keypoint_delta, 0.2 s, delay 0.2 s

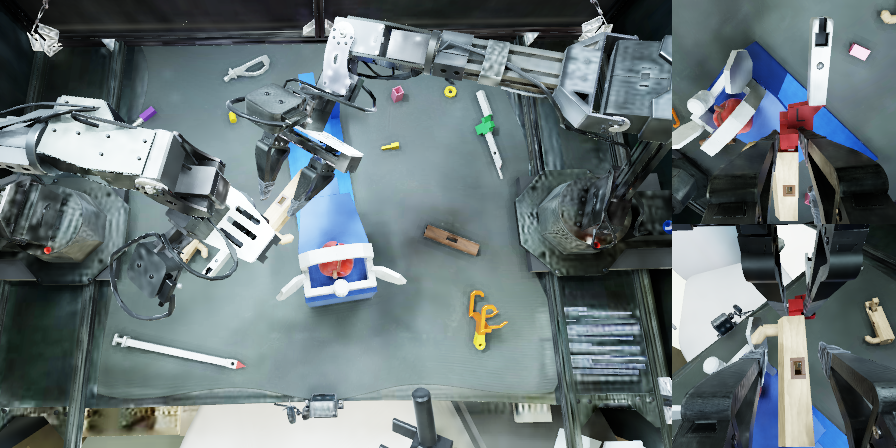R -73 548 173, -42 50 -76, -79 20 57, 39. L -108 561 129, 17 98 -10, -79 19 59, 14. Camera 812, 1 97 25, 100 -1 0

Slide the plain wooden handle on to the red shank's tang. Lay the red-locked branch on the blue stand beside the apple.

R502454543428440508442449536 L495498496510498489489503504
